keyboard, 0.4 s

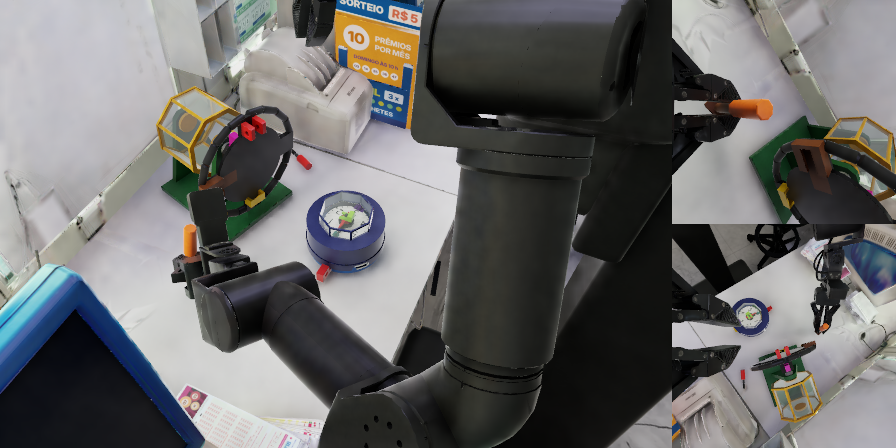R -37 458 745, -15 97 -19, -50 9 86, 26. L -244 774 562, -46 64 62, 88 21 43, 14. Camera 847, 0 77 64, 100 0 0

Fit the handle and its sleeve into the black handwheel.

R> d39 f3 w3 q7 j3 x1 L> d6 f3 w3 k6 e7 j9 x14
